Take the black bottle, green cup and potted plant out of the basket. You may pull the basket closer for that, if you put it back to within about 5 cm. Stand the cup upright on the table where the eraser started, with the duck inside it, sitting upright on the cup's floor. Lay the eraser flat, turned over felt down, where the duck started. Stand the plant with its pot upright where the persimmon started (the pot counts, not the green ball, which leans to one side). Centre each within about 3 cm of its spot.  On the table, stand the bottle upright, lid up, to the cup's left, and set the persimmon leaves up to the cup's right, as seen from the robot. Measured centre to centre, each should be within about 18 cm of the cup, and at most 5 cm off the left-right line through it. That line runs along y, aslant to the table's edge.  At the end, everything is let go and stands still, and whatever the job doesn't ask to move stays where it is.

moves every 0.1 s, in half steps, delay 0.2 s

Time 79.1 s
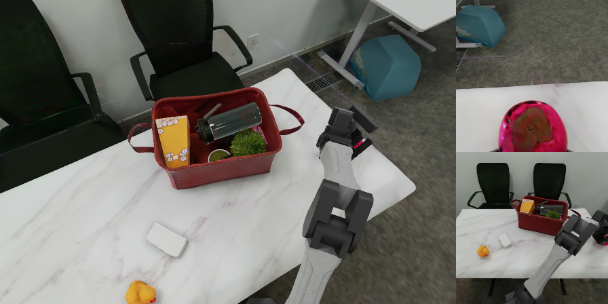C559 R608684369574555539548498412073

R498504499
R499504497
R498504499
R499504497
R499504497
R498504499
R498504499
R499504497
R499504497
R498504499
R498504499
R499504497
R499504497
R499504497
R499504497
R498504499
R498504499
R498504499
R498504499
R498504499
hold
R499504497
R499504497
R501504498
R503466504506500496500
R504428509514500494500
R504398511520500492500
R501368512527498491500
R479364492527496491500
R460366468525492490500
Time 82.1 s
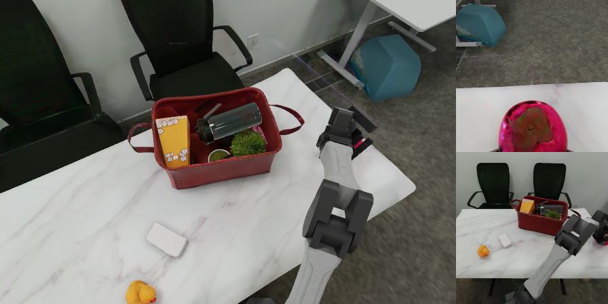C559 R608683369574555539549497413073

R460386468523494489500
R454410472522492491500
R444430474521488490500
R431444463517486493500
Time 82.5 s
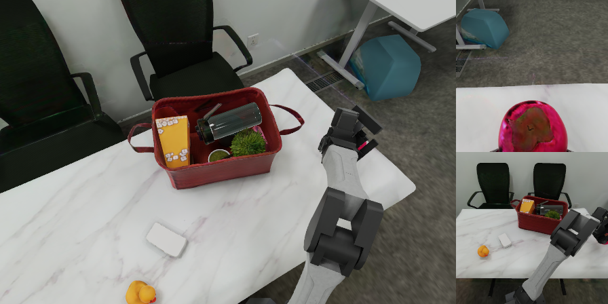C559 R604674362573553542550499414073

R425440462517484493500
R427428467522484493500
R430422467524486492500
R430426467524486492500
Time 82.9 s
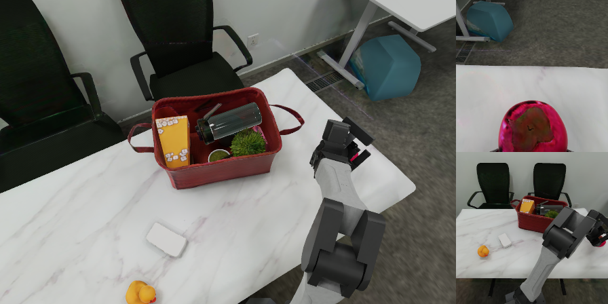C559 R595676352570556545556497417073

R429434464522484493500
R429442464519484494500
R428448461518484496500
R426450460518484496500
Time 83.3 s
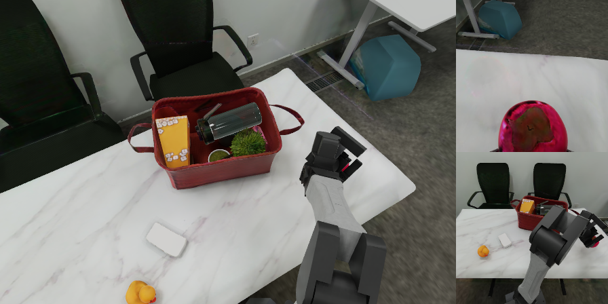C559 R584673343566555550561498421073

R424452459518482496500
R445452476518486496500
R445456476518486496500
R440460472515486497500
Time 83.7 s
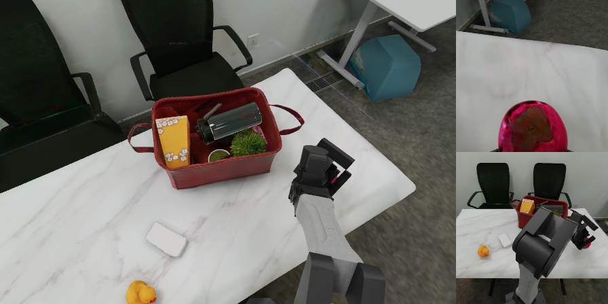C559 R573673334562556555568497427073

R425466458513482497500
R419468457513480497500
R417472456510480498500
R429478459507484499500
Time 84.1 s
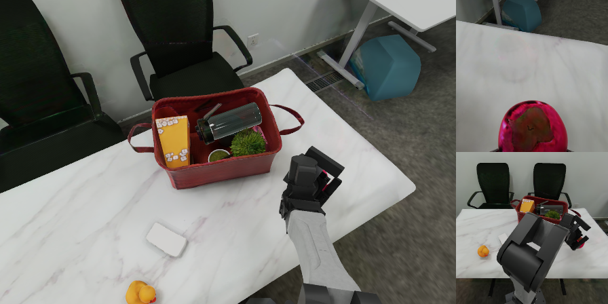C559 R563671329557555561574498432073

R425484462504484500500
R423490461503484499500
R416494458503482499500
R446492466504490500500
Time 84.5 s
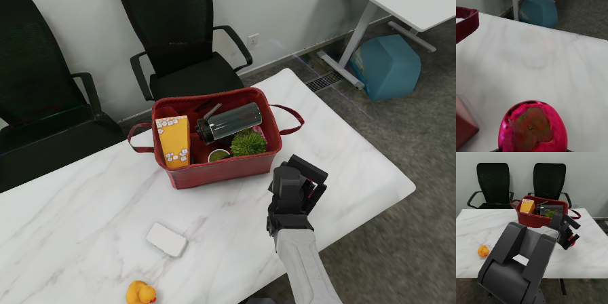C559 R550670324549555567581498442073

R449492472504494500500
R441492479504494500500
R427496481504490500500
R440510485505492503500
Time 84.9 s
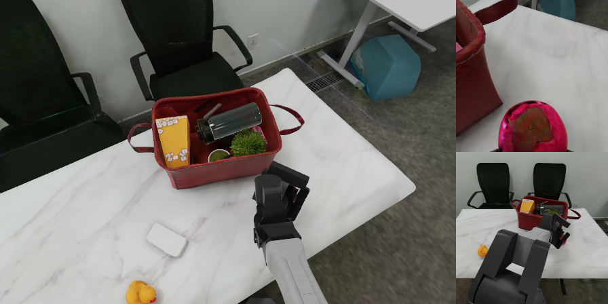C559 R539671321541558571588496452073

R468524493506500501500
R495538497506506501500
R503540504509508500500
R504530509513508502500
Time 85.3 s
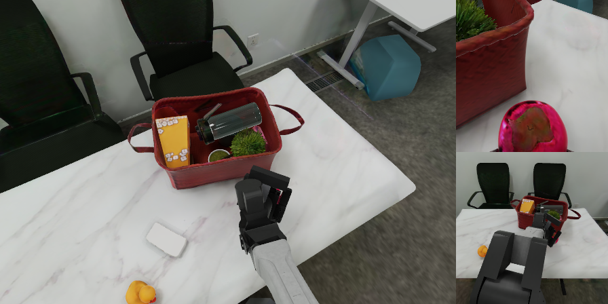C559 R528675319534560572592495460073

R503510515519508503500
R502500519521508504500
R501498516519506503500
R503500513517506502500
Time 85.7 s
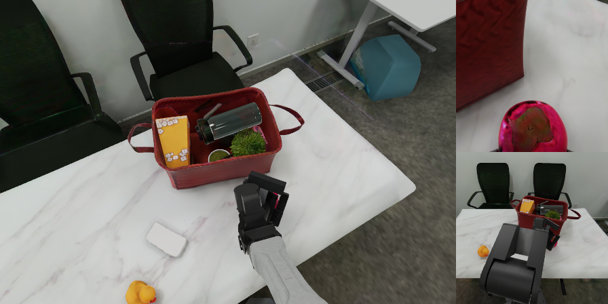C559 R529682319535562570592493460073

R504498509515506501500
R504500509515506501500
R505504507513506502500
R507508504511506501500
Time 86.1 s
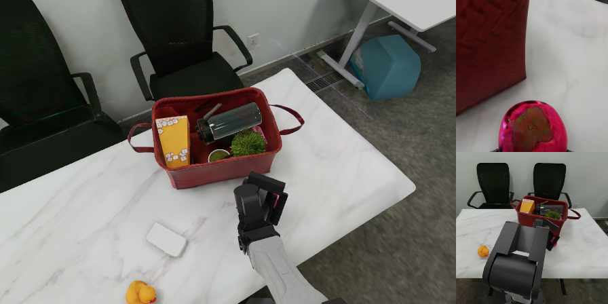C559 R528684320535560572592495460073

R507508499509506500500
R507506495506506501500
R509506491504506500500
R507506490504506500500
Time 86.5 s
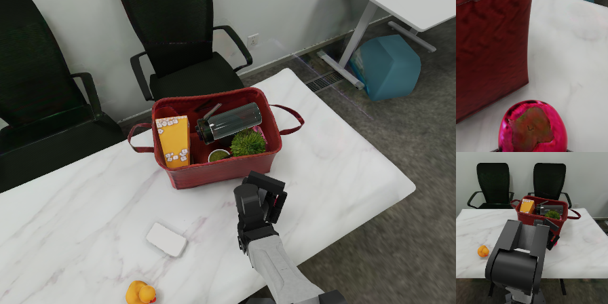C559 R528684322534558574592497460072

R507506490504506500500
R507506490504506500500
R508506488503506499500
R508506488503506499500
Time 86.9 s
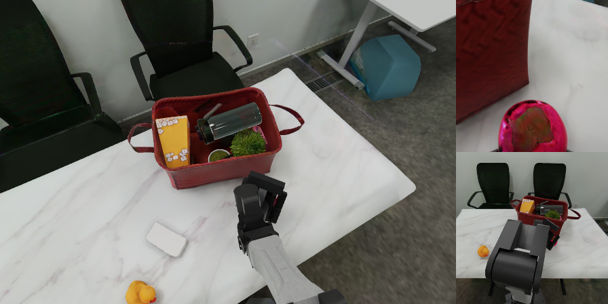C559 R528684322534558574592497460072

R508504488
R508506488
R508506488
R508506488
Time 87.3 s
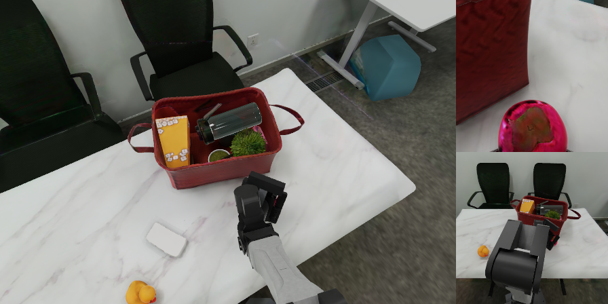C559 R528684322534557575591498460072

R508504488
R508506488
R507504490
R507504490
R507504490
R507504490
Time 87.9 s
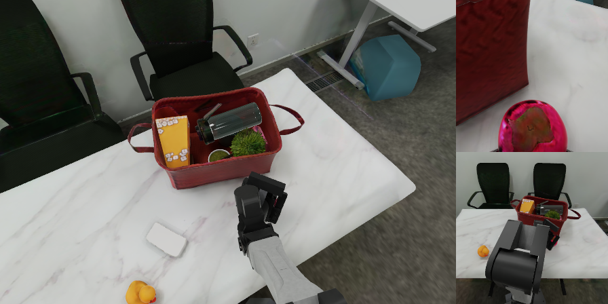C559 R528684322535556575591498459072

R507504490
R505504489
R505504489
R503504490
R502504492
R502504492
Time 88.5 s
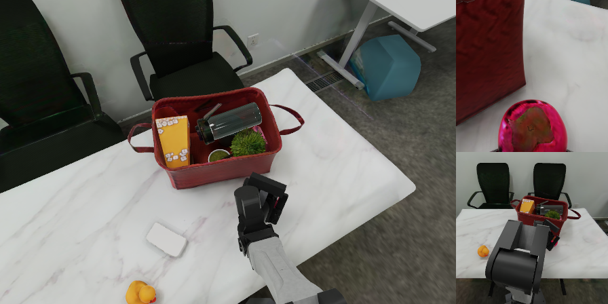C559 R529684322536556575591498458072

R502504492
R500502496498500499490
R501502498
R501502498500500500514
hold
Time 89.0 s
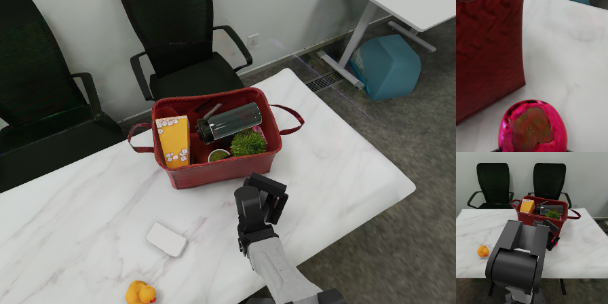C559 R529684322536556575590498457071

hold
R498496504
R495490509
R495490509
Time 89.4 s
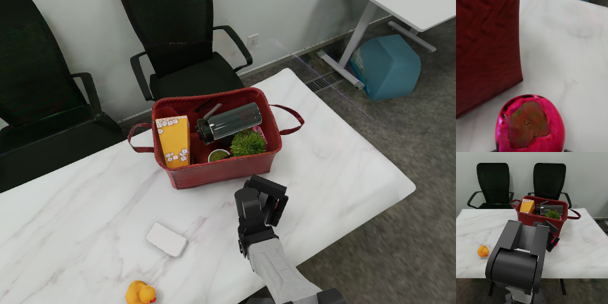C559 R529686321537557574590497457073

R488490492
R480488477
R476478463
R472460463
R478412478508500502500
R486380484508502502500
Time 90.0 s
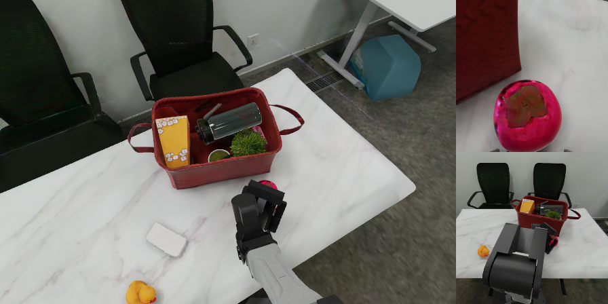C559 R528687316537558573590496458073

R490366493504496502500
R489362504503488504500
R491388504493474505500
R488414501484460505500
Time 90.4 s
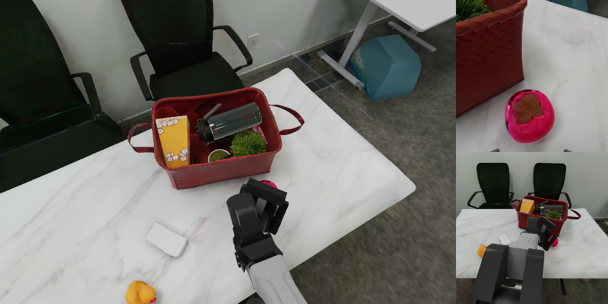C559 R526671313536556575591498458073

R487428512481450506500
R479428523483442507500
R471422539487436509500
R468422551487434509500
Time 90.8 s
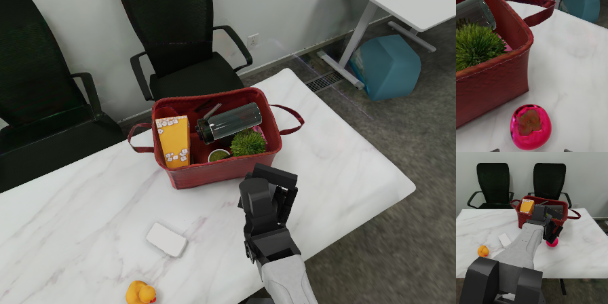C559 R527659315527561574595498467073

R463430560485432508500
R461434563484432510500
R462436570487434509500
R465436574488438510500
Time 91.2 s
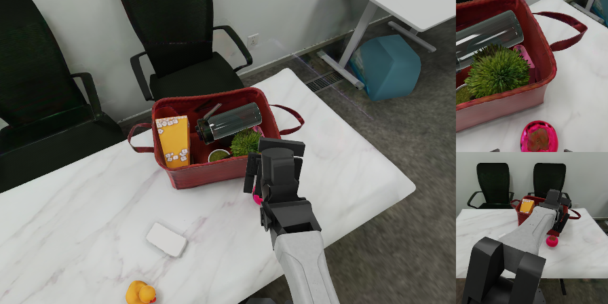C559 R526649324507568573600501490073

R468448555491448509500
R470460532494458508500
R474472511496468504500
R478474509497474505500
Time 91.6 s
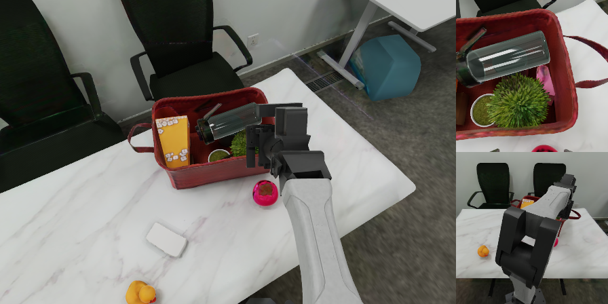C559 R524641337488572568599505512073

R484472514500478504500
R486470518503480504500
R490468520504482504500
R487470521505484503500
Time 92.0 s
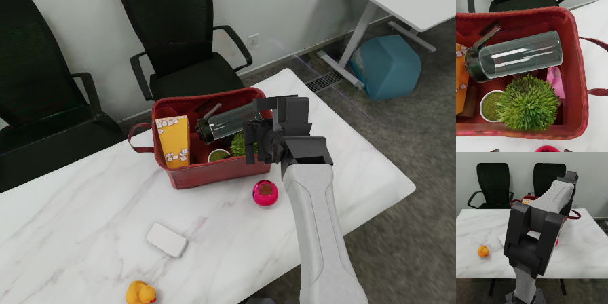C559 R522641338481575563598507521073

R489472517505486503500
R489476512505488503500
R489476508505488503500
R491476509507490504500
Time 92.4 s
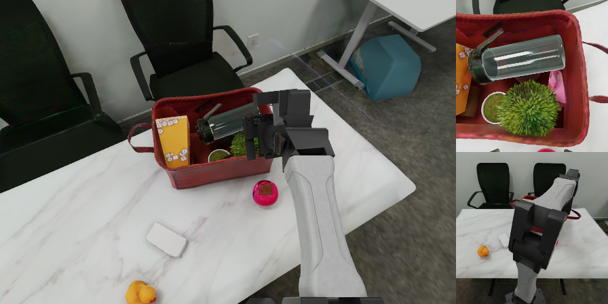C559 R522640340479576562597508524073

R490474511510490503500
R492476512510492503500
R492476512510492503500
R492476512510492503500
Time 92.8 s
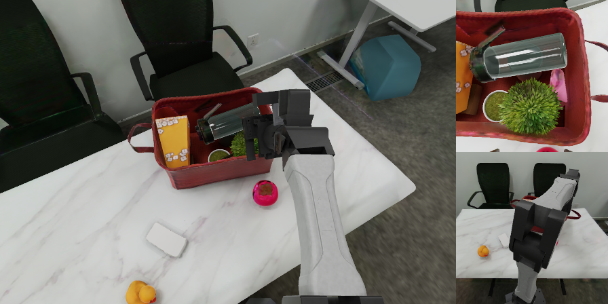C559 R522640340478576561597509524073

R492476512510492503500
R492476512510492503500
R492476512510492503500
R494476512508492502500
R496478512508494502500
R497484510506496501500
R498496504
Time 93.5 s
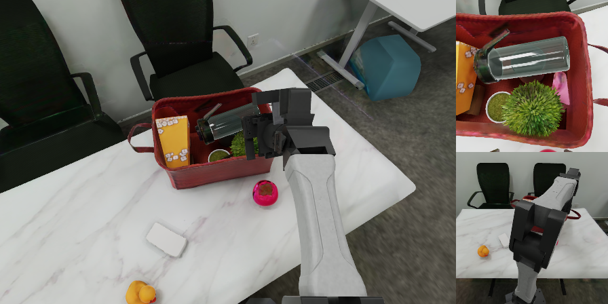C559 R521638340475575562596509527073

R498498504
R500498504
R500498504
R500498504
R500498504
R500498504
R500498504
R500498504
R500498504
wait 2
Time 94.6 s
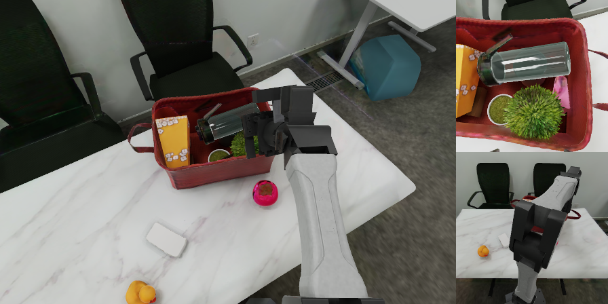C559 R520637341474574562595509528073

hold
hold
R495520515
R493540528
R489558539
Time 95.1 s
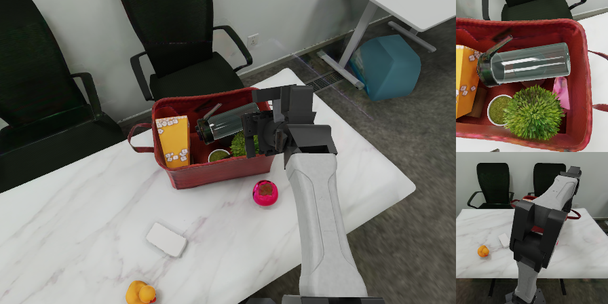C559 R520637341474574563595509529073

R485570539
R486560527
R485552521
R483542520
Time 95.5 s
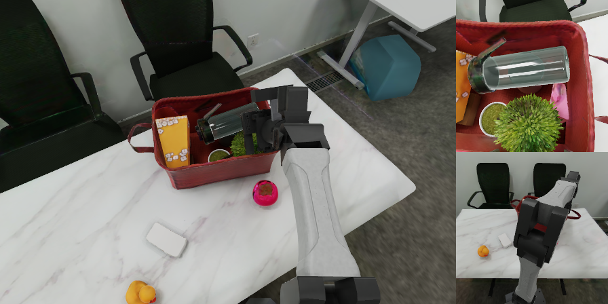C559 R521643347474573563595509529073

R484534514
R483540512
R485542508
R486542506494504499500
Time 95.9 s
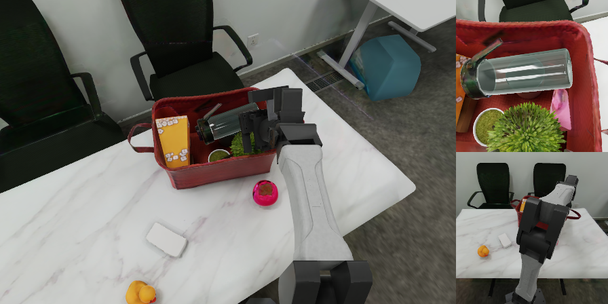C559 R520646351474572564595508530073

R487538503494504499500
R488538501494504499500
R490536502494506499500
R490538502494506499500
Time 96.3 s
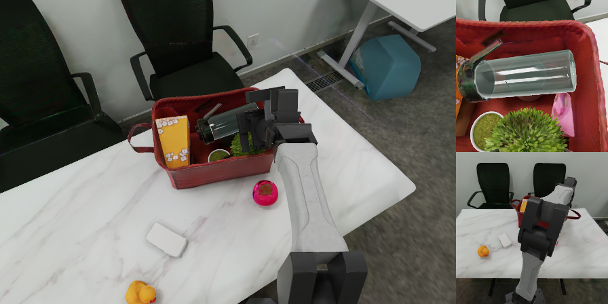C559 R518649353473572564595508531073

R487542503494506499500
R489540499494506499500
R493534496494506499500
R494530495492506498500
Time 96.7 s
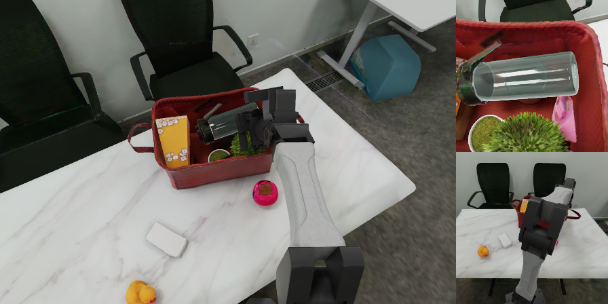C559 R518650354473571565595508531073

R495528493492506498500
R495528493492506498500
R495524493494506499500
R496524491494506499500
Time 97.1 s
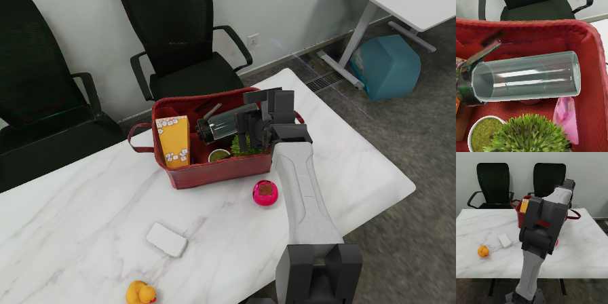C559 R517651355473572564595508531073

R496524491494506499500
R496524491494506499500
R496524491494506499500
R496524491492506498500
R496520491494506499500
R498514495495504497500
R503512495496504498500
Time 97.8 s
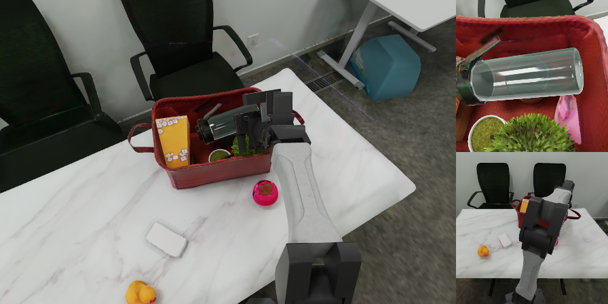C559 R516653354473572564595509530073

R503510495
R503510495
R502508496
R502508496
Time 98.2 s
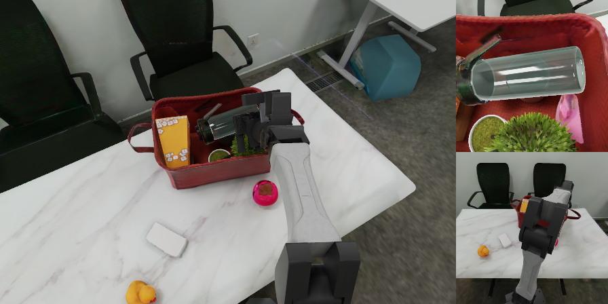C559 R516653354473572563595509530073

R502508496
R502508496
R502508496
R502508496
R500506496
R499504497
hold
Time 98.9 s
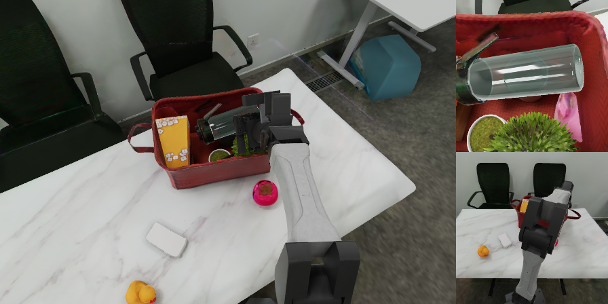C559 R517654354474573563595509529073

hold
R497500496
R497500496498500499460
R497500496498500499460
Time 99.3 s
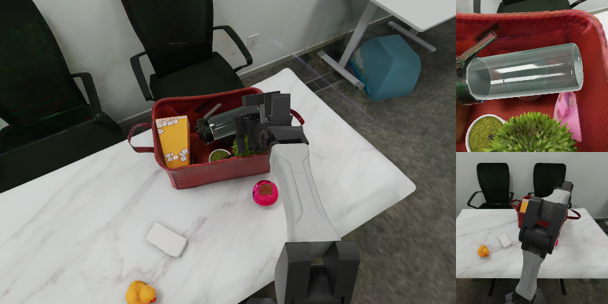C559 R517654354475573563596509528073

R499500497498500499460
R501500498498500499460
R501500498500500500460
R516476499504500502490
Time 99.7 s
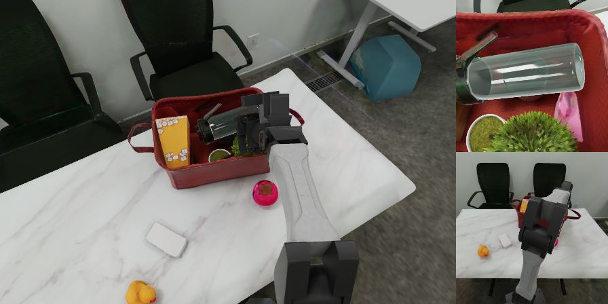C559 R516655354475573563596508528062

R531452500507500504490
R542426501512500504490
R553402502514500503490
R539360502520498505490
R519332498523494507490
R497314492527492509490
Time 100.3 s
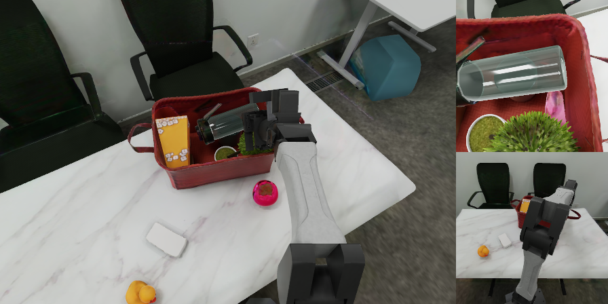C559 R523650355478573565597508524062

R490316484527490509490
R489326472527490509490
R491336464524490510490
R507354463522498509490
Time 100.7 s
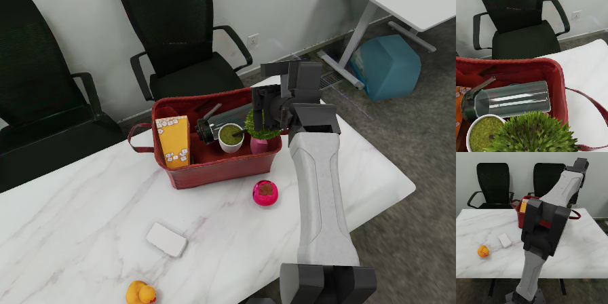C559 R525625357478563574597505525062

R524368465522504509490
R554410473515514510490
R573446479509522509490
R579466486504524509490
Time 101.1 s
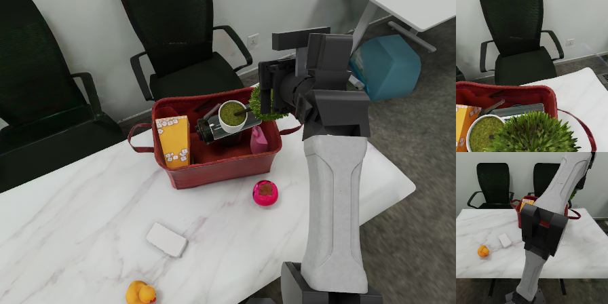C559 R527603354479552583597502524062

R582470488505528507490
R586464490508530506490
R589460492512532504490
R594458492513534502490
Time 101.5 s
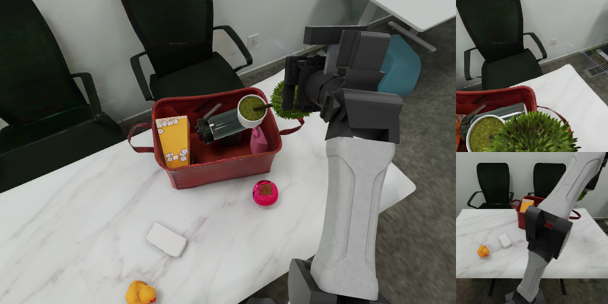C559 R540602353489552585599505510062

R598458493514536503490
R591458497515534501490
R593458498517534502490
R596456501518534500490
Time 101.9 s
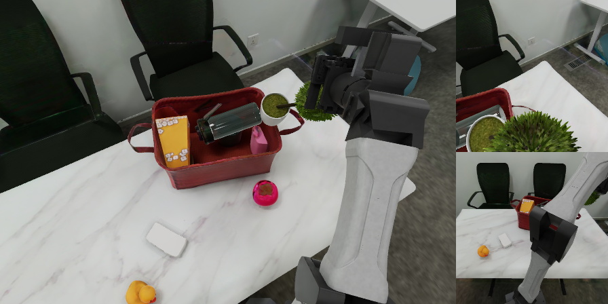C559 R555602351503553585600506493062

R593452502521534499490
R597454504521536497490
R597458502521536497490
R597458504521534497490
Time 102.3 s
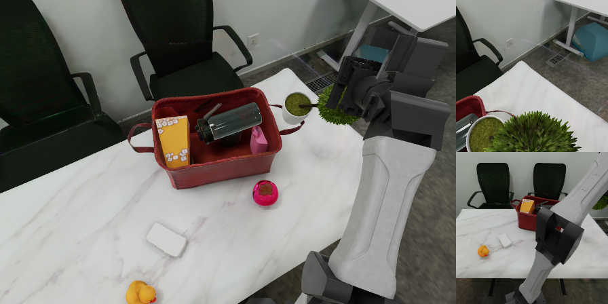C559 R569604351517554583597507476062

R600468506520534497490
R601476504517534497490
R595474503518534496490
R590478503518532496490
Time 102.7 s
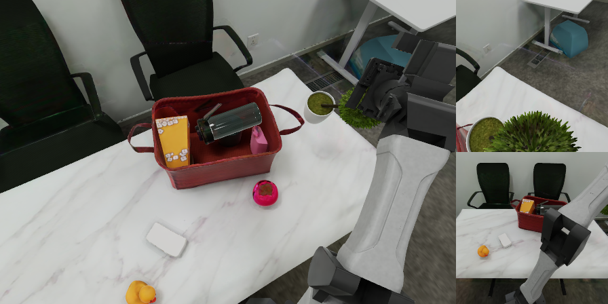C559 R583607350530554579591508460062

R589480502518532496490
R588486504518532496490
R588504504514530498490
R587520506509530500490
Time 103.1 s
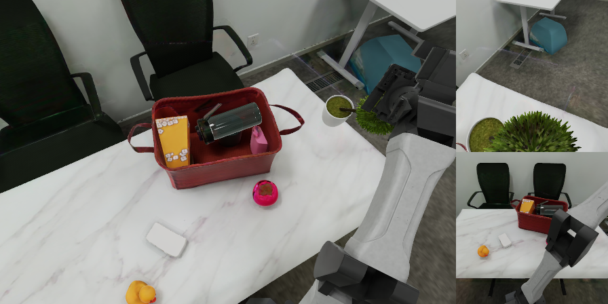C559 R595611350542555572584508446062

R587530506508530502490
R564510506510522498490
R563504505511522496490
R565502504513522497490
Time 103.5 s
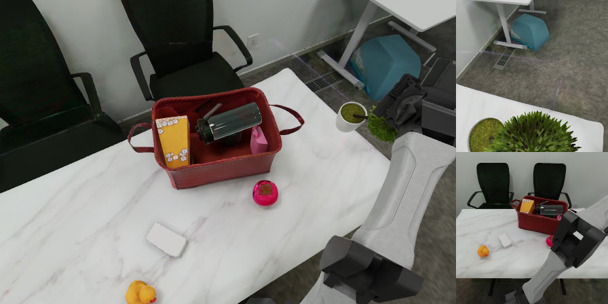C559 R607621349550558564575507434062

R571508507513524497490
R570528508507520499490
R561532508504516500490
R548522511507512499490
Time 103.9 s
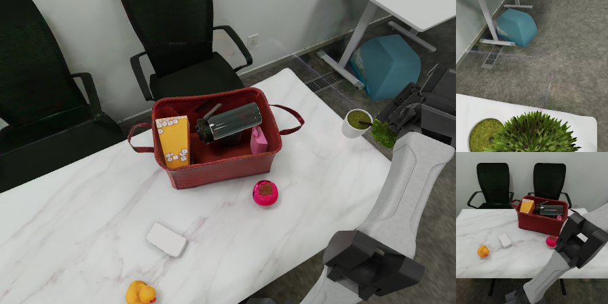C559 R614629349554561557568507427062

R538504513511510496490
R529490513514508494490
R528488512514506494490
R522492509513504493490
